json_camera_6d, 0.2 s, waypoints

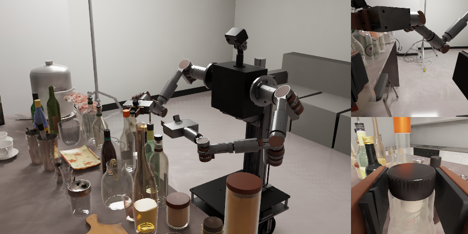R -215 -15 1795, -20 37 -91, -98 -5 19, 32. L -27 24 1783, -52 -30 80, 85 -17 49, 72. Base. Camera 842, 0 -94 -34
{"right": {"position": [-0.215, -0.015, 1.795], "rotation": [-0.028, -0.929, -0.369, -0.980, -0.046, 0.192], "gripper": 0.032}, "left": {"position": [-0.027, 0.024, 1.783], "rotation": [0.004, -0.939, -0.343, 0.855, -0.175, 0.489], "gripper": 0.072}, "base": [0.000, 0.000, 0.000]}

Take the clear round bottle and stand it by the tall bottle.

{"right": {"position": [-0.171, -0.018, 1.804], "rotation": [-0.023, -0.928, -0.372, -0.998, 0.001, 0.061], "gripper": 0.020}, "left": {"position": [-0.027, 0.024, 1.783], "rotation": [0.005, -0.939, -0.343, 0.855, -0.174, 0.489], "gripper": 0.072}, "base": [0.000, 0.000, 0.000]}
